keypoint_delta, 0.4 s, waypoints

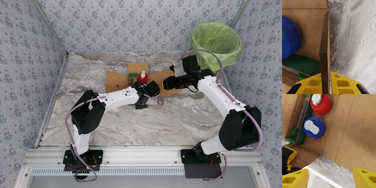R 152 691 461, -46 81 37, 88 35 32, 54. L -9 803 416, -4 92 39, 5 39 -92, 2. Camera 853, -1 87 50, 100 1 0

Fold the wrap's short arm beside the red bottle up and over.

R481509551469477481497523456 L499480455505512443507524437
